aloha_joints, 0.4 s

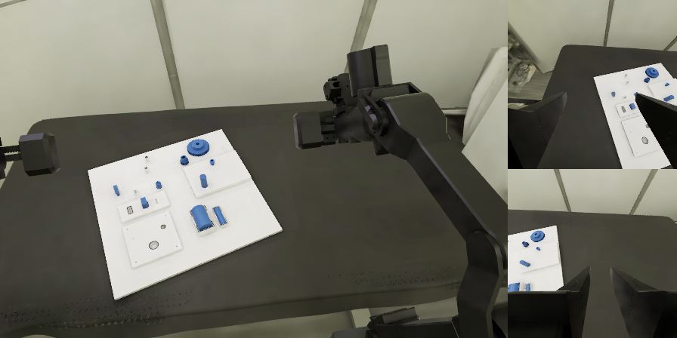R joints 4 74 74 -44 1 3, 363 -228 251, 72 3 -69, 2 -100 -2, 24. L joints 21 74 78 -47 16 13, 350 336 278, 76 0 -65, 1 -100 1, 86. Camera -119 0 707, 66 -10 -75, -15 -99 0
[0.373, 1.284, 1.364, -0.823, 0.279, 0.234, 1.00, 0.070, 1.287, 1.287, -0.768, 0.024, 0.045, 0.28]

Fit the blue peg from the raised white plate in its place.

[0.373, 1.284, 1.364, -0.823, 0.279, 0.234, 1.00, -0.005, 1.200, 1.268, -0.775, 0.006, 0.004, 0.28]
